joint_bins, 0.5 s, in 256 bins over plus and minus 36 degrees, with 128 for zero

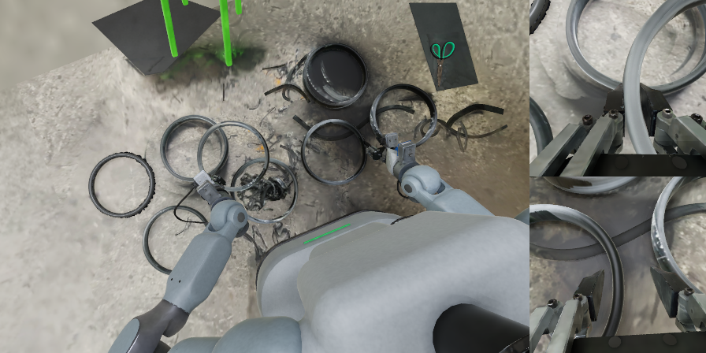R joints -103 67 25 103 33 -20 17, 262 -313 71, 58 -8 -81, -14 -99 0, 50. L joints 59 -36 27 -103 -83 -2 -54, 366 306 106, 54 19 -82, 32 -95 0, 16. Camera 224 146 1115, 6 -3 -100, -38 -93 1

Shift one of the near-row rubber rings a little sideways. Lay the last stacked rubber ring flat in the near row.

99 111 154 158 147 122 125 151 92 66 131 172 146 169 123 0
